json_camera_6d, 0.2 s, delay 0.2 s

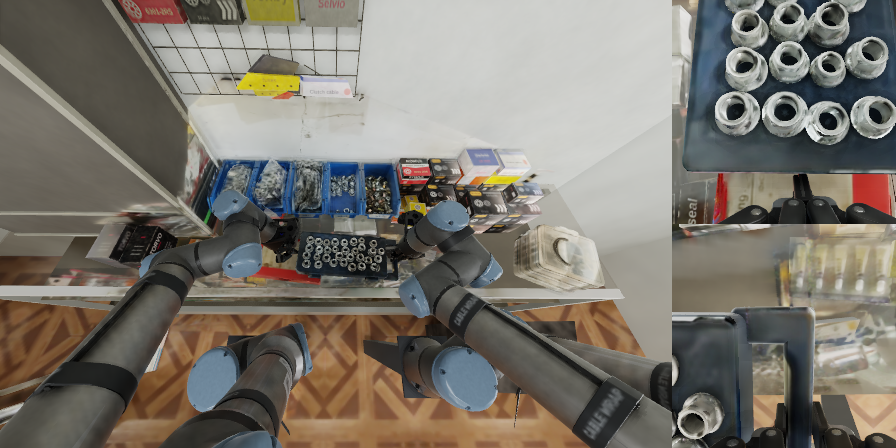R 211 123 733, -14 46 87, 99 12 10, 20. L -145 98 728, 32 46 83, -6 88 -47, 0. Camera 784, 1 -47 -88
{"right": {"position": [0.211, 0.123, 0.733], "rotation": [0.055, -0.878, 0.476, 0.988, 0.117, 0.101], "gripper": 0.020}, "left": {"position": [-0.145, 0.098, 0.728], "rotation": [0.946, -0.104, -0.307, -0.056, 0.880, -0.471], "gripper": 0.000}}

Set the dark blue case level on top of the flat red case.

{"right": {"position": [0.169, 0.119, 0.731], "rotation": [0.061, -0.881, 0.470, 0.986, 0.126, 0.107], "gripper": 0.000}, "left": {"position": [-0.179, 0.095, 0.728], "rotation": [0.943, -0.101, -0.318, -0.064, 0.881, -0.470], "gripper": 0.000}}
